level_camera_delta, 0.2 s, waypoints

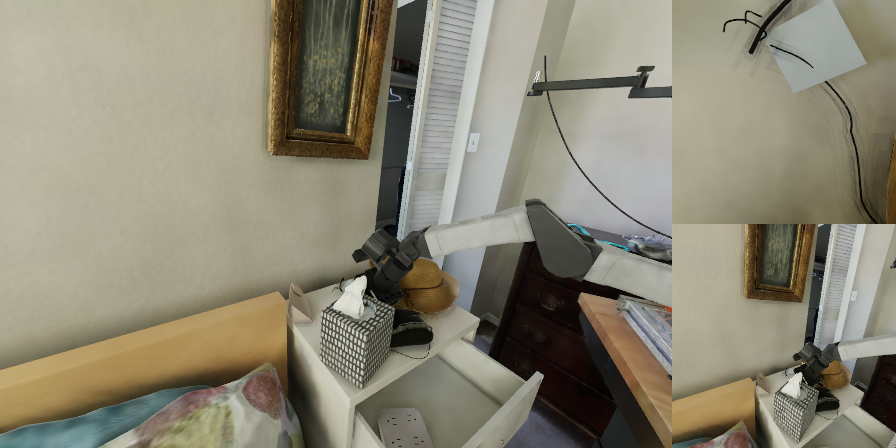R 136 467 618, -28 86 44, 82 -2 57, 56. Camera 482, 1 33 94, 100 -5 0

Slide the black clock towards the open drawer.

R518497487492504495500
